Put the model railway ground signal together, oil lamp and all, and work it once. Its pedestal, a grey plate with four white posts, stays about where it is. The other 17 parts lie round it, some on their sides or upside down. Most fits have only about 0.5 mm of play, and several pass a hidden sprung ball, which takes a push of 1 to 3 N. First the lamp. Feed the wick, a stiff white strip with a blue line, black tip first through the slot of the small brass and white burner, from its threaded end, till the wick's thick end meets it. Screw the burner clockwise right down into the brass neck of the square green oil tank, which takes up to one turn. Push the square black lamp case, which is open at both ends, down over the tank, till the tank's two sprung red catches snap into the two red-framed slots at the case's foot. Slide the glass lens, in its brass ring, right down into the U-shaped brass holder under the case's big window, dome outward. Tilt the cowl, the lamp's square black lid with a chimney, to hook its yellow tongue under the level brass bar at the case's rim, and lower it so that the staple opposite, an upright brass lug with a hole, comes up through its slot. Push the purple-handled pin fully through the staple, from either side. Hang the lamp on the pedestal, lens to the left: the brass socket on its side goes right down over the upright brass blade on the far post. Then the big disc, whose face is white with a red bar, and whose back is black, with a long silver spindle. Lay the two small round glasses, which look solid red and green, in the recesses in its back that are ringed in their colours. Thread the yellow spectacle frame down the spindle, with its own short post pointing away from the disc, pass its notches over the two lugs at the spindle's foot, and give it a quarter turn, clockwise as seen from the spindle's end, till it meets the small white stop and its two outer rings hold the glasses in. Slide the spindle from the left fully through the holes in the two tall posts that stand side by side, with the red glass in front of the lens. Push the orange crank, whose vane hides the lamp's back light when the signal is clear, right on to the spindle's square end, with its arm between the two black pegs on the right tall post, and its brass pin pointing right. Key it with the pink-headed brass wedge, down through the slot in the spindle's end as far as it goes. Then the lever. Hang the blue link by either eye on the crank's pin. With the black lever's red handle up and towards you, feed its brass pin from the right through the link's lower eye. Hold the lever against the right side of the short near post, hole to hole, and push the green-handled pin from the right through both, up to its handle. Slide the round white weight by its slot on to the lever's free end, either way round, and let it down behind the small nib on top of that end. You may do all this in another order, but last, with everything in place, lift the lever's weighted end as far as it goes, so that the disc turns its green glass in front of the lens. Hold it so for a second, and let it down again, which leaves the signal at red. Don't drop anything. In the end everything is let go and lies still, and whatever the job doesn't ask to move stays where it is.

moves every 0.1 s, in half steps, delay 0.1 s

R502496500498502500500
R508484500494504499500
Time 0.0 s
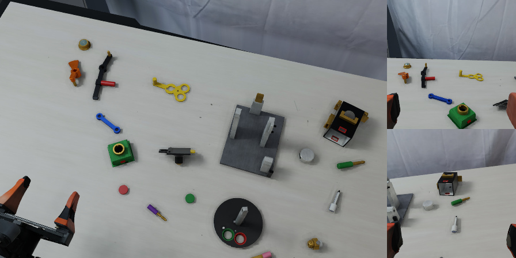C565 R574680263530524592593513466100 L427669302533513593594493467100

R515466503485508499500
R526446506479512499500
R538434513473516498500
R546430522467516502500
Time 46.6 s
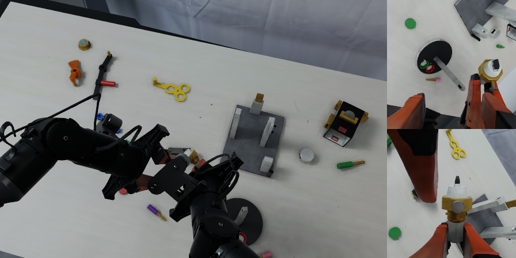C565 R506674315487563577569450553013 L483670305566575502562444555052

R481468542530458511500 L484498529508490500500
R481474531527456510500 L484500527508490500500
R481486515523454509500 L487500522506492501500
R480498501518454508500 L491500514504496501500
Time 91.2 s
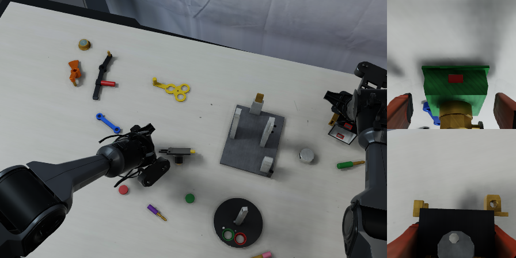C565 R601704357528587541585497448058 L462717338462585537430500429075

R463410517517470486490 L524444472499494496500
R456432521518462481490 L524454473502484489500
R448442525518456479490 L523464476502474483500
R448442525519456477490 L522476478503466479500
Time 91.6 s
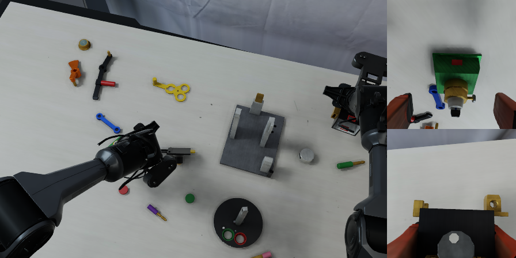C565 R596697358526583550593492464058 L466708335464586536435504424075

R449438527521458476490 L522482480504460474500
R448434525523458476490 L520486483504458474500
R450432522523458476490 L521488485504456472500
R449432520523460474490 L521488487502456473500
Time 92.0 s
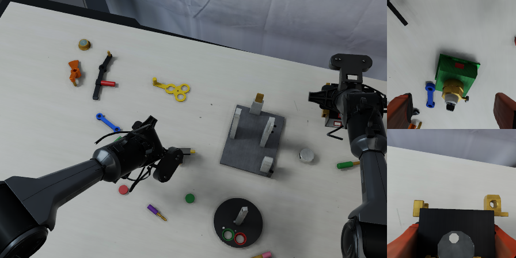C565 R588694361522576560597482486058 L469704334468590531454514412075

R449432519523460474490 L520490489502456473500
R446432515524462473490 L520490489502456475500
R448430513524460473490 L520490489502456475500
R445430511526462473490 L518490491502454473500
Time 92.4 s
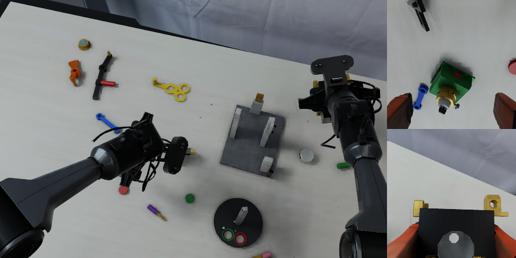C565 R581690362518570569595470506058 L472701333474593526478520405075

R445428509526462471490 L518490491502454473500
R444428505528464473490 L519492493500454473500
R443428503528464471490 L519492493500454475500
R444426499530464470490 L519490495498454476500
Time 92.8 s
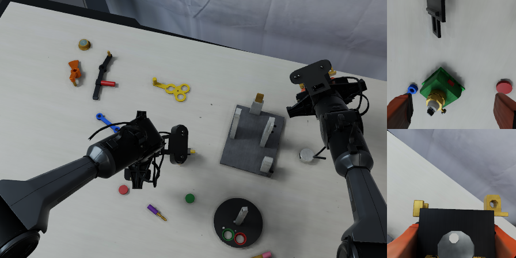C565 R573686363512562578587455522058 L474699332481596521504522403075

R444426497530464470490 L519490495498452474500
R443428493530464470490 L519488495498452474500
R444430491528466471490 L519488495498452474500
R441428487530468470490 L520488497498454476500
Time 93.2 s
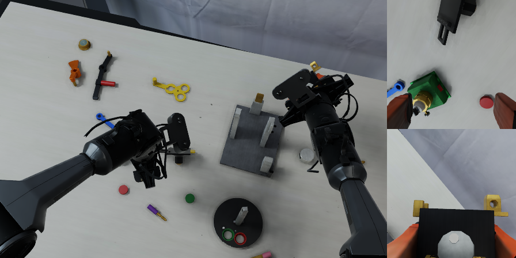C565 R564682361504552585571438535058 L475696332489598516534519408075

R441424487534468469490 L522488499496454476500
R457430494530478478490 L517492502498468482500
R465432492529482483490 L515492501498470484500
R466434488527484485490 L513492501496470484500
